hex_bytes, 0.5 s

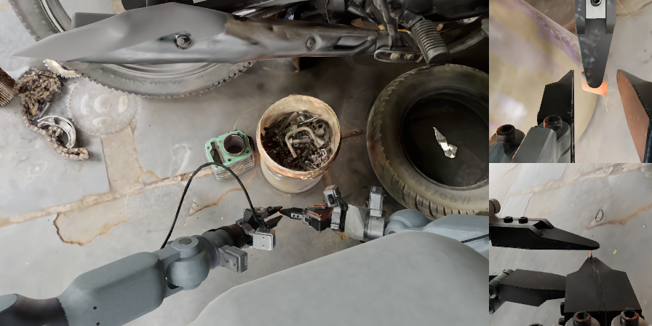R 95 1052 177, -92 35 20, 40 74 54, 1. L 86 1049 173, 69 57 44, 4 58 -82, 24. Camera 1190, 0 96 28, 100 0 0

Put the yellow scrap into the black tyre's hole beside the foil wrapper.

8408806A17A27A27C6FFF7FF800727800800800B81
